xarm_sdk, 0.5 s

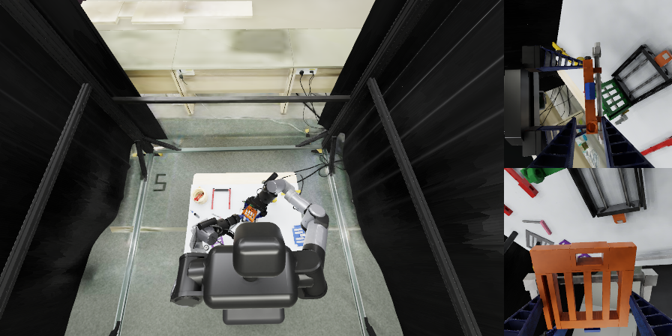R 308 0 176, -33 55 -77, -56 -77 -31, 86. L 277 43 216, 37 -67 -65, -32 56 -76, 29. Camera 40 -1 1440, 42 -1 -91, -2 -100 1
right.set_servo_cartesian([307.9, -0.4, 175.8, -158.2, 33.9, -23.6])
right.set_gripper_position(706)
left.set_servo_cartesian([277.1, 42.7, 216.5, -130.3, -0.2, -150.8])
left.set_gripper_position(236)

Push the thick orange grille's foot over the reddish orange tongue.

right.set_servo_cartesian([307.8, -0.3, 175.8, -158.2, 33.9, -23.6])
right.set_gripper_position(368)
left.set_servo_cartesian([279.5, 34.1, 206.5, -130.0, -1.0, -149.7])
left.set_gripper_position(239)
